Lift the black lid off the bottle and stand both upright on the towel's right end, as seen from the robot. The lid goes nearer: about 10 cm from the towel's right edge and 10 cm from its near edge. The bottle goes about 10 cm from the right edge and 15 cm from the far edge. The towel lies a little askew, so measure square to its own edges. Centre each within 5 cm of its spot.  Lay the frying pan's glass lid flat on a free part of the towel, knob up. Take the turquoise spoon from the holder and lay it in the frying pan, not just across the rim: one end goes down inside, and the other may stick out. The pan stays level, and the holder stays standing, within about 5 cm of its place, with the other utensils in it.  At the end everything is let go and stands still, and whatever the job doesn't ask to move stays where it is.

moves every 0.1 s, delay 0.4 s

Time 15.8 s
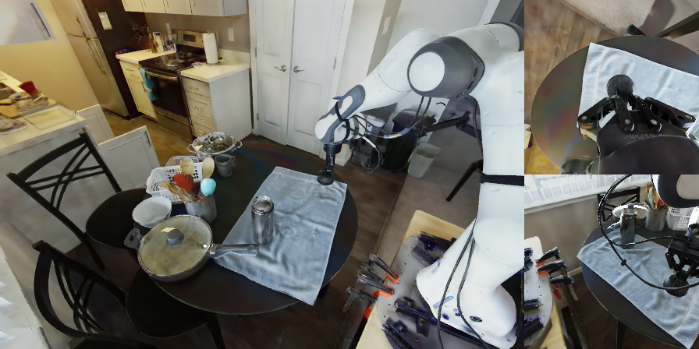C540 R574675459502600499484499401020e598534373

R497521507
R497518507
R497513506
R498511505
R497510504
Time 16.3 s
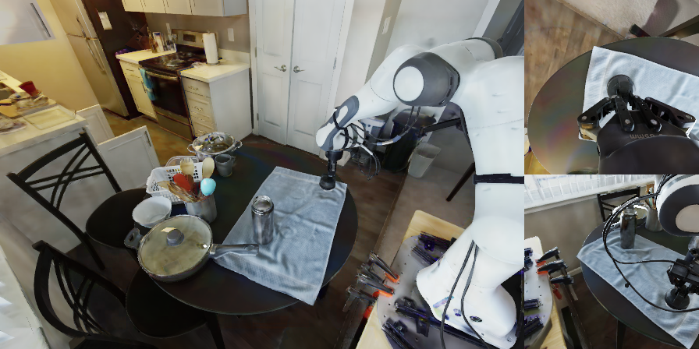C540 R577686463502600498483499401020e596541380

R497510504
R497510503
R497510503
R497509503
R498507503
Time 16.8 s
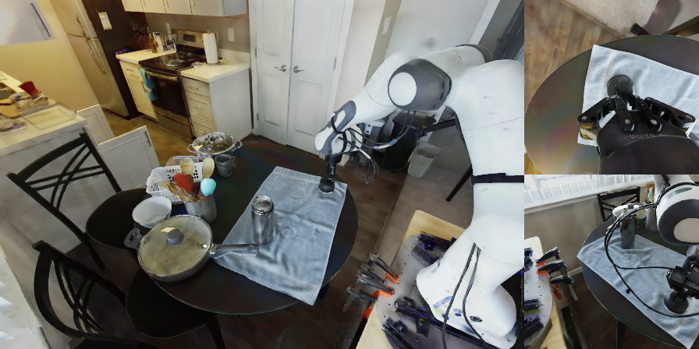C540 R577690463502600498484499401020e596544382

R498504503
R498502503
R497501503
R497501503
R497501502
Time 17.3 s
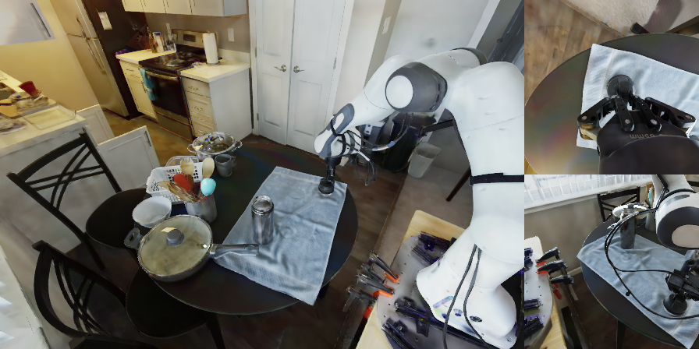C540 R577693463502600498484499401020e595546383

R498501501
hold
hold
hold
R501500498
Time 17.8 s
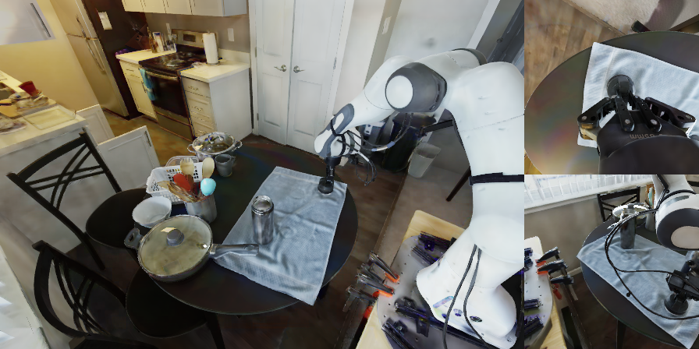C540 R576693464500600500483500401020e596546383

R501500498
R501500498
R501500498
R501500498
R501500498
R501500498500500499530
R501500498499500499530
R501500498499500499530
R500499499500500500520
